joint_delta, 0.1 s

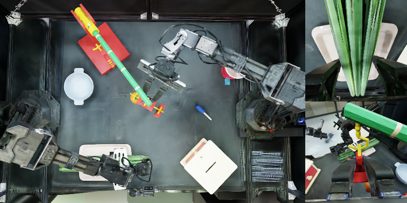R joints -31 15 -3 74 86 -103, 38 7 301, -83 48 -28, 50 87 1, 12. L joints -28 26 6 -7 69 -26, -202 141 31, -1 25 -97, -100 -2 0, 62. Camera -6 4 1005, 6 -2 -100, 0 -100 2

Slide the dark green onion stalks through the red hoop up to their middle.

R500500500500500500488 L498501504501499498501
